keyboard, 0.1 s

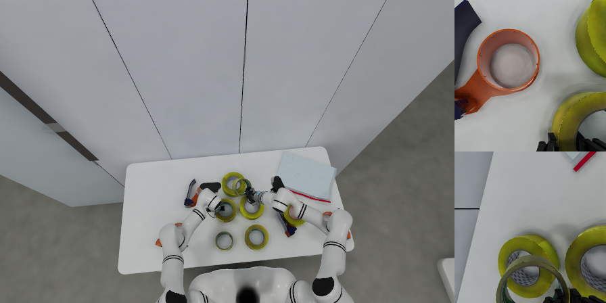R 80 1259 383, -34 88 34, 42 47 -78, 7. L -80 1358 330, 0 99 11, 100 0 6, 21. Camera 1397, -1 90 45, 100 2 0

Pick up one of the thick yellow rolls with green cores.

R> x7 L> a2 r17 w2 x21
